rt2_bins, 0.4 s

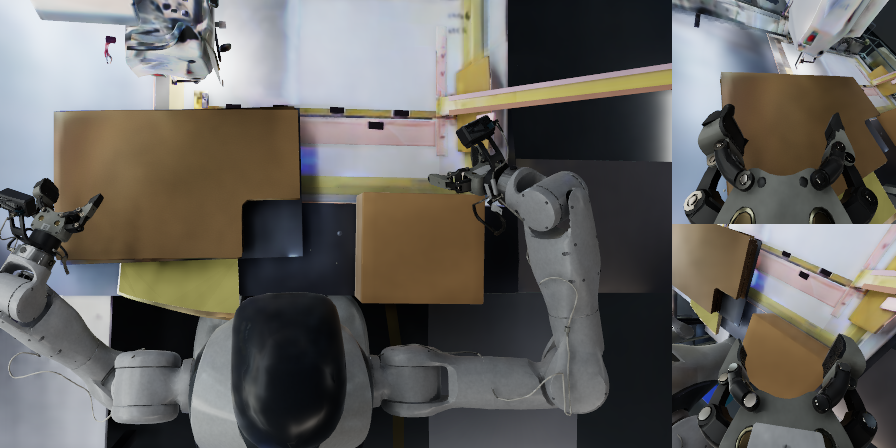R 411 -332 262, 32 52 -79, 43 -83 -36, 111. L 370 426 170, 88 -36 -30, -26 -91 34, 110. Camera 270 -10 1417, 2 -8 -100, 0 -100 8

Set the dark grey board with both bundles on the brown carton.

0 132 201 94 172 179 137 45 74 180 124 77 152 122 51
